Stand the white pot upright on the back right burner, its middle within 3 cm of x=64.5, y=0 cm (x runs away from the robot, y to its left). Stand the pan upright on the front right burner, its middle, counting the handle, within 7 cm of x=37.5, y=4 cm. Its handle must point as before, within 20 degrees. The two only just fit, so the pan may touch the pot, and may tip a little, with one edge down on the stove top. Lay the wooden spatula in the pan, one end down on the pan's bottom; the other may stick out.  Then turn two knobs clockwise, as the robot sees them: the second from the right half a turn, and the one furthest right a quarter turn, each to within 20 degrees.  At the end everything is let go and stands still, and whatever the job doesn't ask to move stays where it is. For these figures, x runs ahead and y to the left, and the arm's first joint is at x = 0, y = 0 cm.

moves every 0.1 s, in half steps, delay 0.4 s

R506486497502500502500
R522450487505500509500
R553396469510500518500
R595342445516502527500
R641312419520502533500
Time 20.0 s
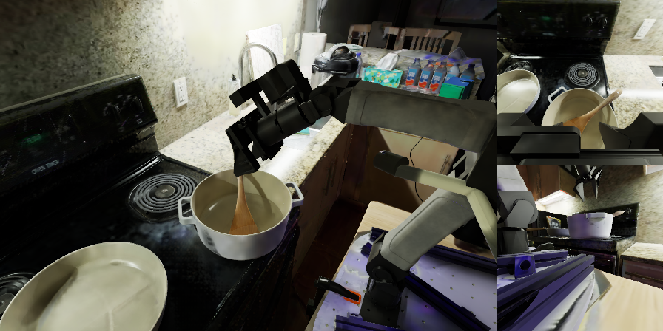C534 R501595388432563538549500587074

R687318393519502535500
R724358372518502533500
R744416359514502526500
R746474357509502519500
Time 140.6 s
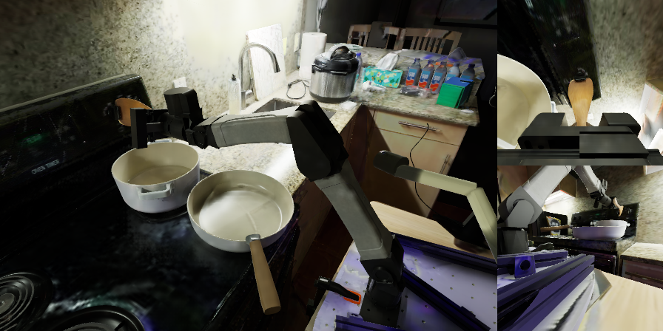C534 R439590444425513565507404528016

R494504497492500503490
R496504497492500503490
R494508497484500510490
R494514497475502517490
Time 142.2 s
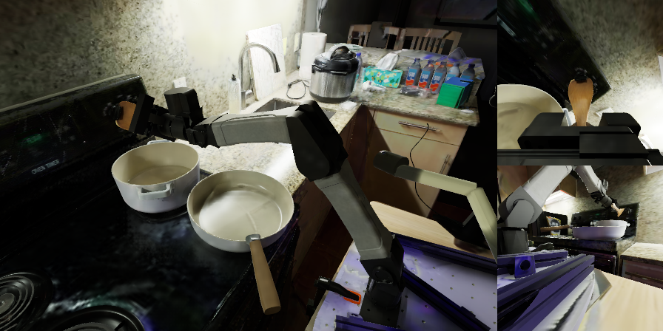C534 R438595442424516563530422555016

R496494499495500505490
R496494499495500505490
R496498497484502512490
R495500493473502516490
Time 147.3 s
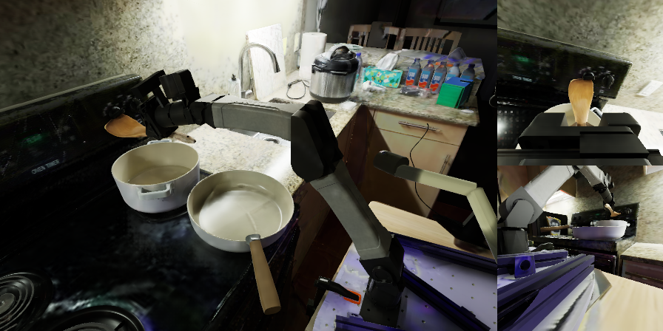C534 R434597432419532550546482587016

R518482543507520505490
R518482543507520505490
R518482543507520505490
R518482543507520505490
R518482543507520505490
R518482543507520505490
R518482541497522510490
R517480537488524514490
R517480535479526517490
R516480532475528519490
R514482532473530520490
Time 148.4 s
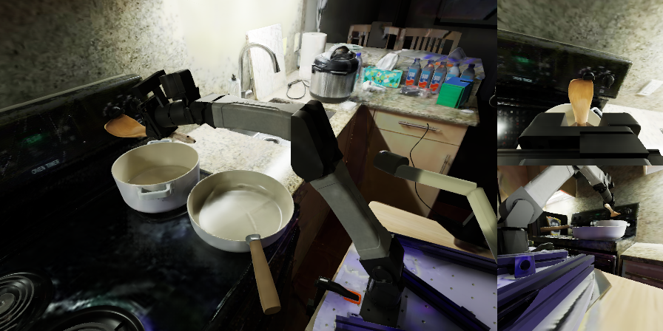C534 R434597432419532549546483587016

R514486530473530522490
R517490535481528518490
R521490539490526511490
R522492542497524506490
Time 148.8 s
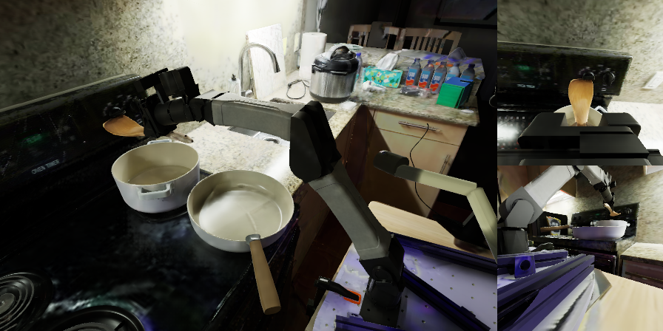C534 R433596431419533548550496587016

R524492544501522504490
R524494546504522503490
R524494546504522503490
R526494546504522501490
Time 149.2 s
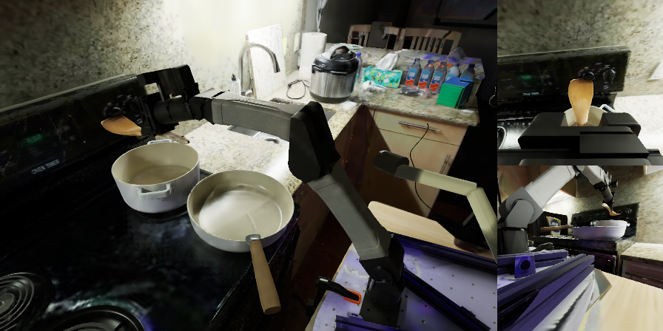C534 R432595429418533547553509584016

R526494546504522501490
R524492544497524506490
R522492544488526512490
R520494541482528516490
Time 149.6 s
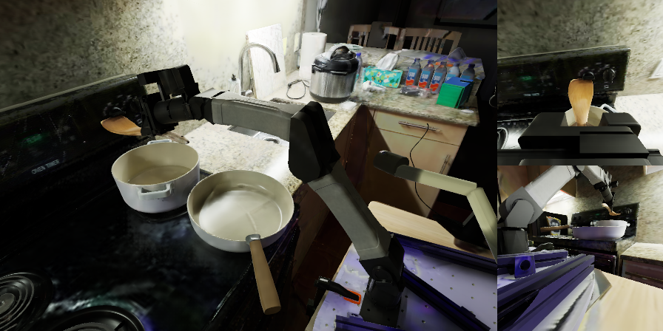C534 R432595429418533547553511584016

R520494541479530517490
R519496537477530519490
R519496537475532519490
R520500541482530514490
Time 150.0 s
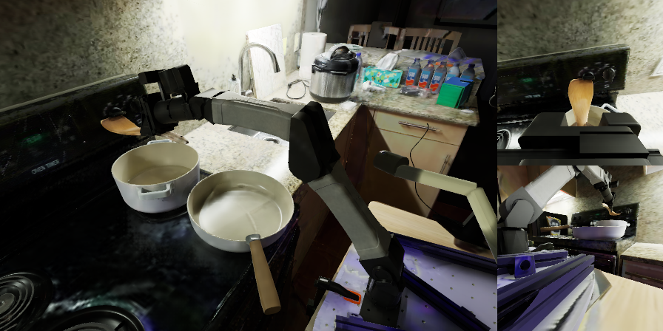C534 R431595429418533547554516583016

R524502544491528509490
R526504546497526504490
R528506548500524500490
R528504548502524500490
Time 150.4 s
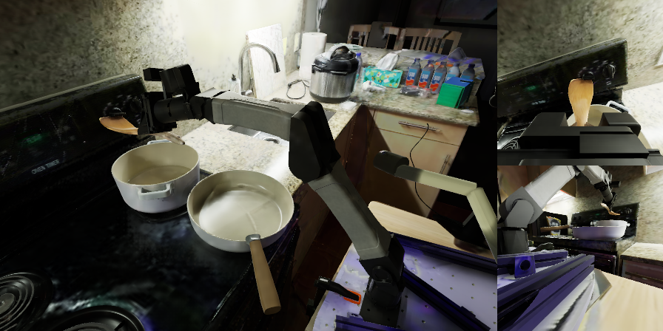C534 R430594428417532546555531578016

R530506549502524498490
R529504551504524499490
R529506551504524499490
R529506551504524499490
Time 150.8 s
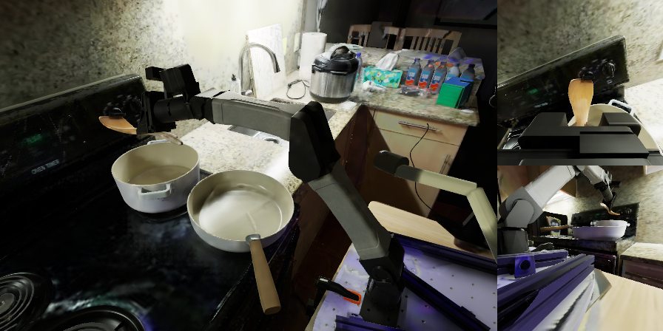C534 R430593427417531546555535576016

R529506551504524499490
R530506549504524499490
R530506549504524499490
R529506551504524499490
R529506551504524499490
R529506551504524499490
R530506549504524499490
R528504548495526505490
R526504546484530510490
R524504544478532515490
R522506542473534518490
R521506539471534518490
R523502540471536518490
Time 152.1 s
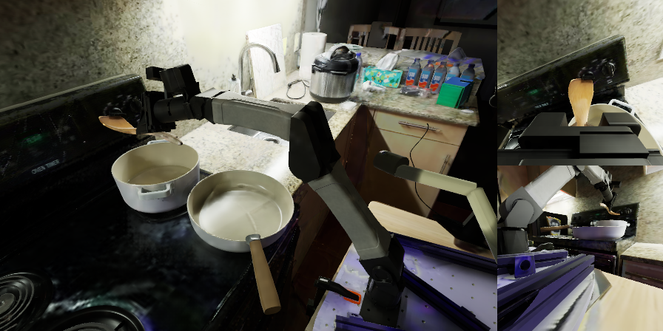C534 R429593427417531546555538575016

R528500546480534513490
R532504549489532507490
R535504553496532501490
R539500554498532498490
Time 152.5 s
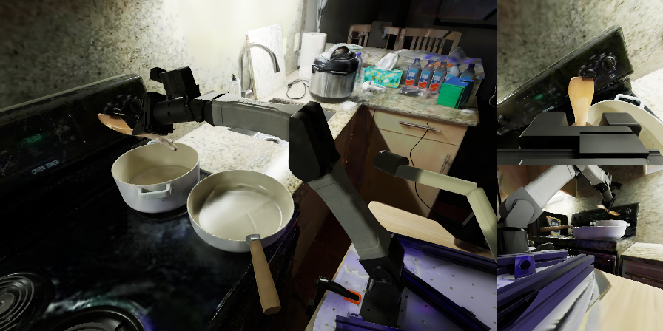C534 R427593425415530544553552566016

R540500558501532496490
R540500558503532496490
R537502552503530494490
R537502552503528494490
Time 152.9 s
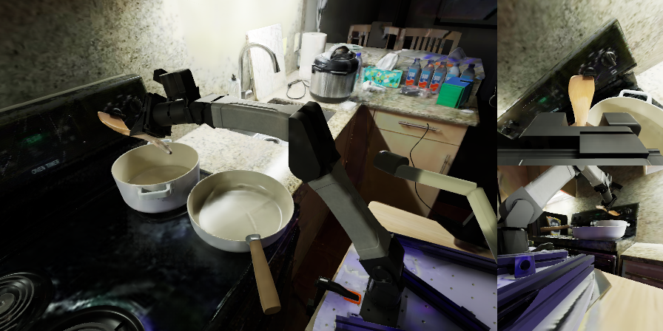C534 R426593424414529543551560561016

R537500552503528494490
R537502552503528494490
R537502552503528494490
R537500550503528494490
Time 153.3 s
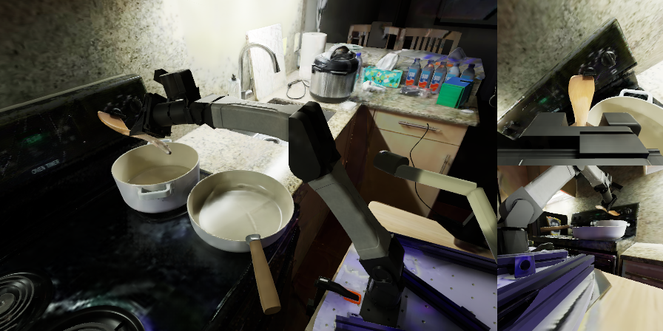C534 R426593424414529543551561561016

R534498547503526494490
R525496536503522494490
R518498527503518496490
R513502520503514496490
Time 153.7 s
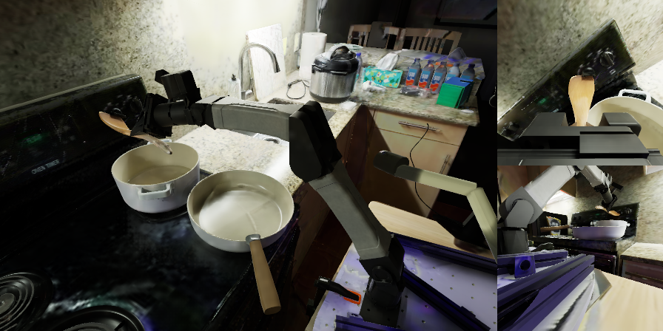C534 R427594425415529544552561560016

R510500516503510496490
R507496511502508498490
R503492508
R499488504
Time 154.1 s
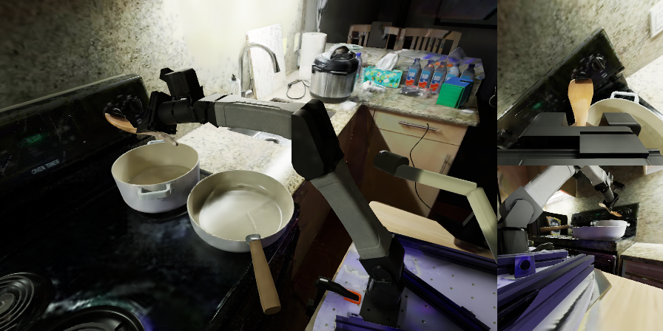C534 R430594428418530549556560557016

R498488502
R496486501
R496486501
R496486501
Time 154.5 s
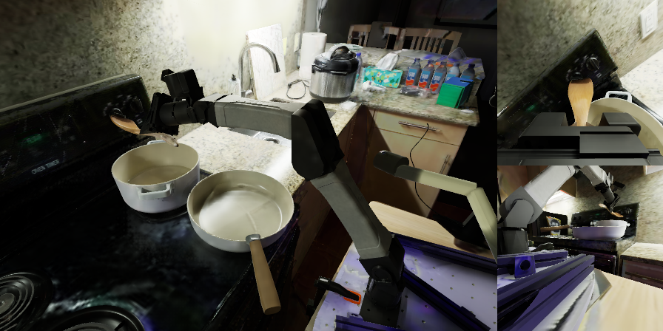C534 R431595430421532553560559554016

R496486501
R496486501
R496486501
R496486501
R496488501
R496488501
R496488501
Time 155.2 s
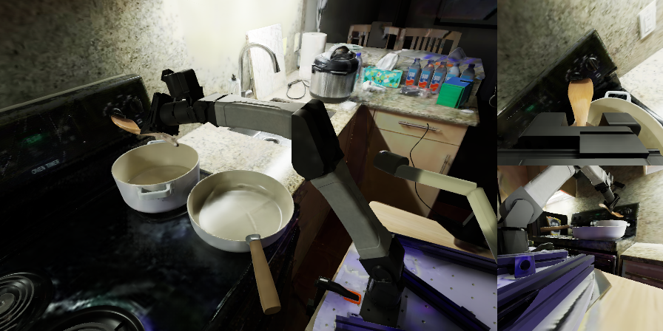C534 R431595430422533553561558554016

R488484496495502509490
R483482492490504515490
R481480489485504518490
R477478489481508524490
R474474486476508527490
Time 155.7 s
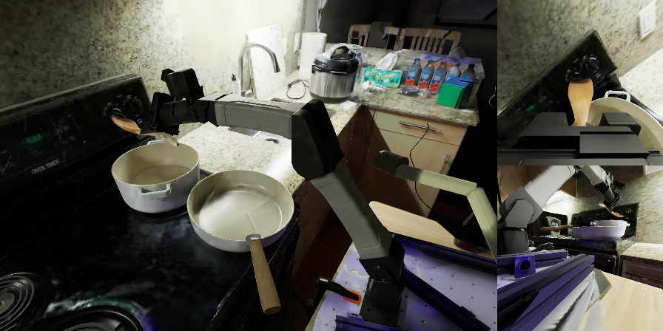C534 R431595430422533553561558554016

R474472486472510528490
R475472488472512530490
R480478495478508525490
R485488504485506518490
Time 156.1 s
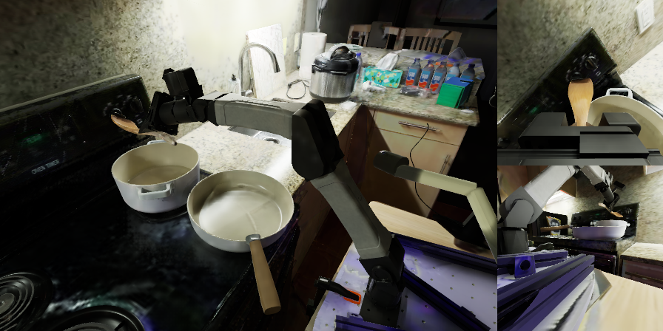C534 R431594428422533553560564548016

R489492507492504513490
R491494507497504510490
R491494509499502510490
R491494509499502508490
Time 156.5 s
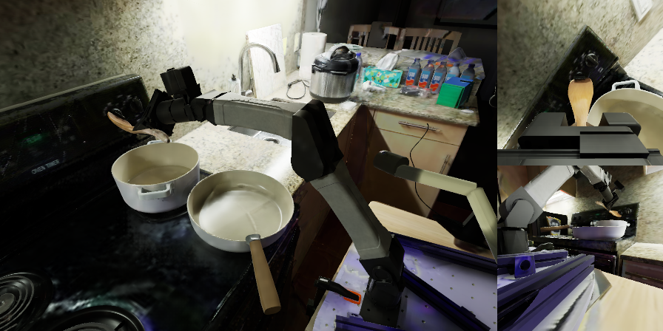C534 R428591426421532552555575537016

R491496509501502508490
R493496509501502506490
R495498509
R496500512
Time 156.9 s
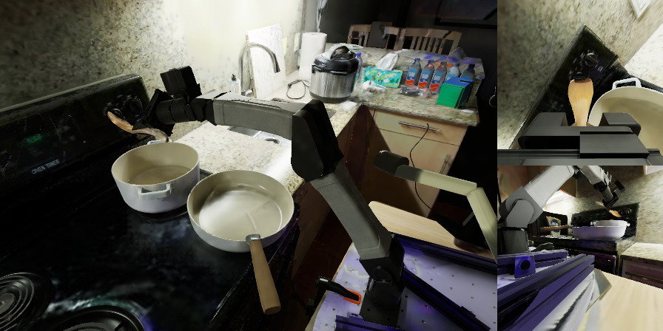C534 R428591425421532552554577534016

R501502510
R503502510
R505502511
R505502509
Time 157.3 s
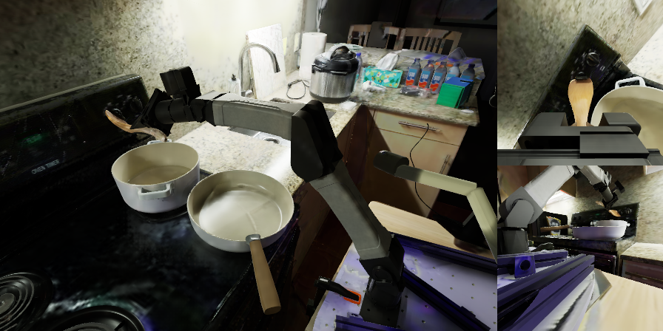C534 R427590425420531551551579534016

R503504506493506505490
R501508504484510512490
R499506504477512517490
R500508502473514520490
R500506502469514522490
R500504502467514522490
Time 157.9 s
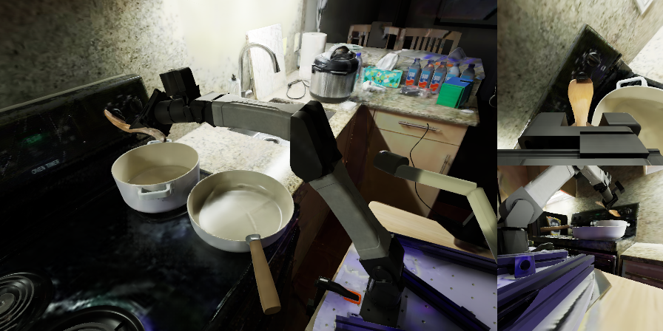C534 R426590425419530551550580533016

R499508504474512514490
R503512505483510508490
R505514505490508503490
R505518507494506501490
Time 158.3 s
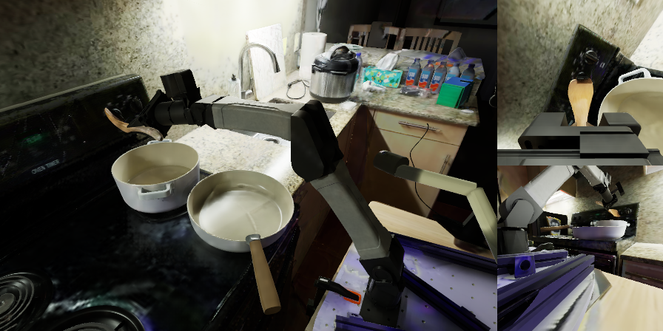C534 R425589425419528551543587522016

R505518507496506499490
R505518507496506497490
R507518507496506497490
R507520507496506497490
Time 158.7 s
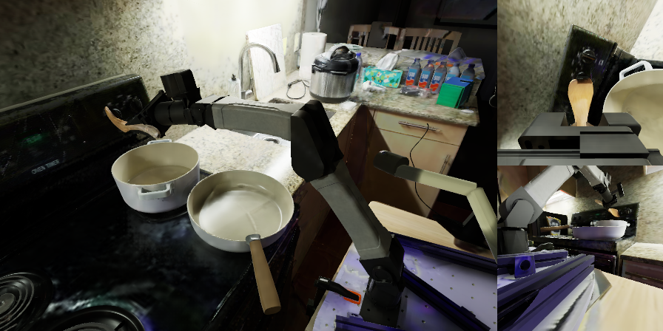C534 R425587424419527551539591514016

R503516505487508504490
R502514500478512511490
R500510500469514518490
R500510500465516519490
R500508500463516521490
R498508500463516521490
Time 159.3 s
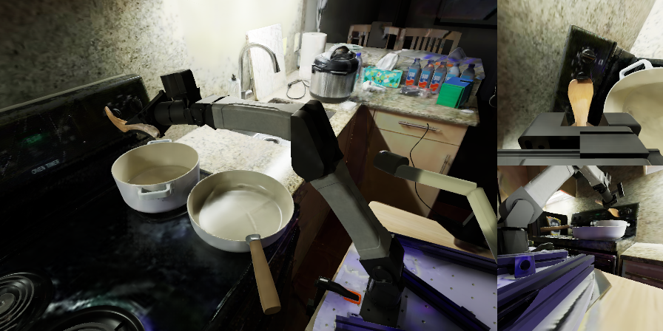C534 R425587424418527551538592511016

R500514500472512514490
R502518500481510507490
R504524501488506500490
R504526501492506497490
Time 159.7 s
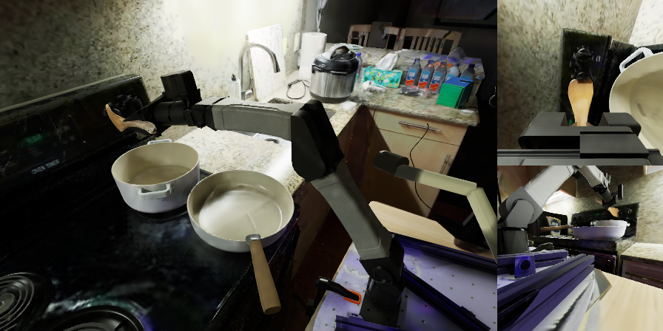C534 R424585424418526552527596496016

R504526501494504497490
R504526501495504495490
R504528501495504495490
R504528501495504495490
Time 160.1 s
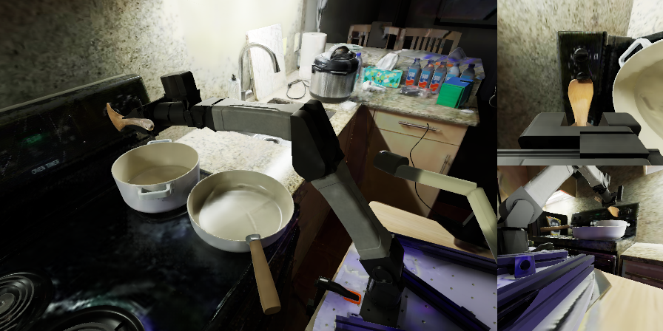C534 R423584424418525552521597487016

R520522474499504492490
R535518450504502488490
R543514435506500487490
R550522442514496474490
R547540456522490461490
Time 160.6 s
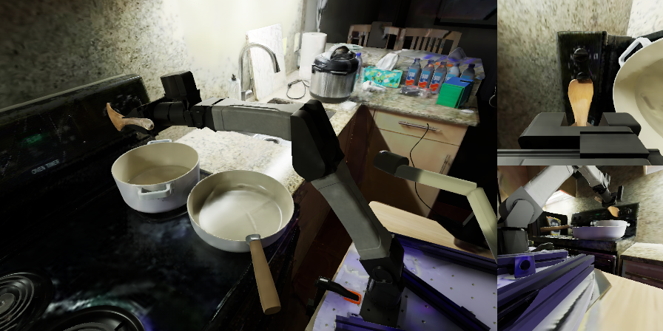C534 R423583424418524552520597487016

R535578452524478445490
R520622442520468430490
R506648430504466430490
R495652423491466438490
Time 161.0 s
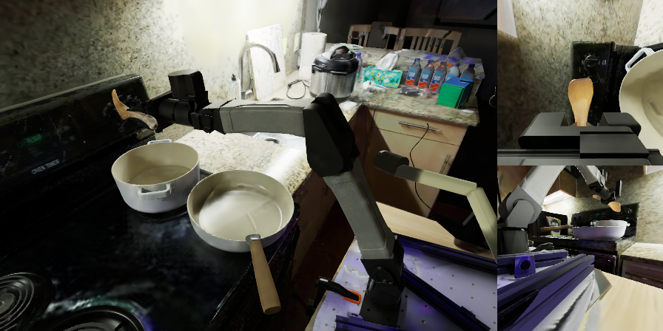C534 R429575424422512561514599498016

R492648416480468445490
R490646414475468450490
R490644414472468452490
R490644414470468453490
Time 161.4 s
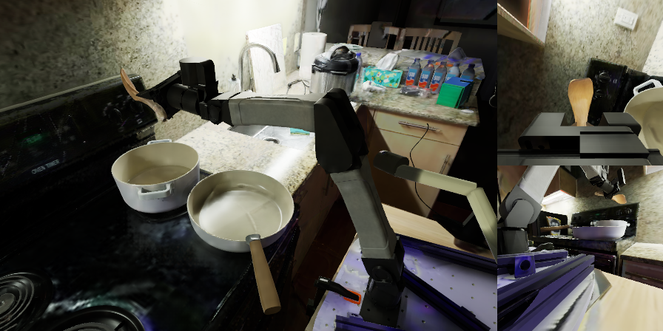C534 R434569428425505566522596518016

R493632422472472456490
R501614436487472452490
R510592455503474450490
R523578479517478448490
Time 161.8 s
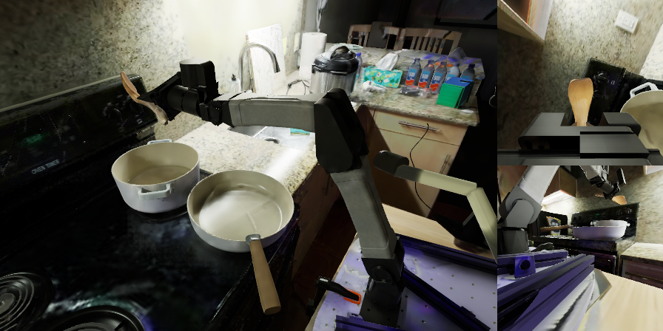C534 R435572428424507565526594520016

R529574492525480449490
R532572500530482448490
R536572505532484448490
R535570509534484448490
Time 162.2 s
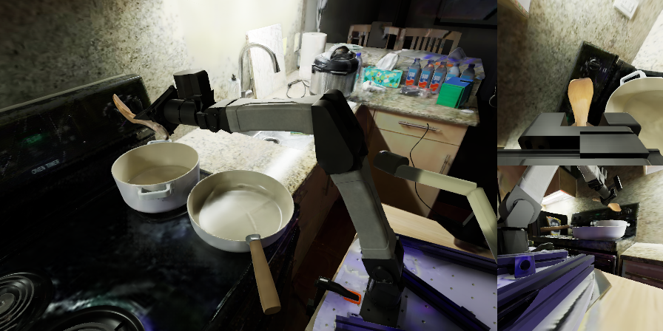C534 R432582421420517558537590524016

R537570509534484448490
R535566511534484448490
R535562511536484448490
R536556515535484450490
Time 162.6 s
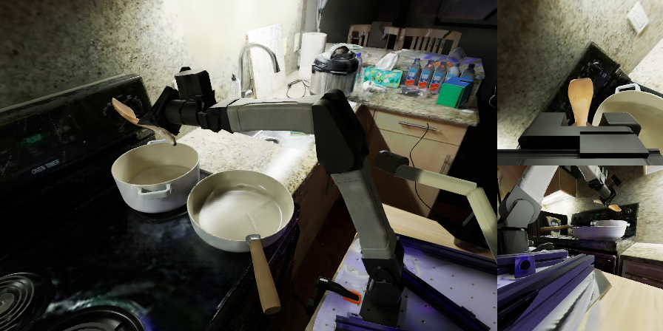C534 R435585422420518557548576543016

R538558517535484450490
R540558520535484450490
R541558522535484450490
R541554522535484450490
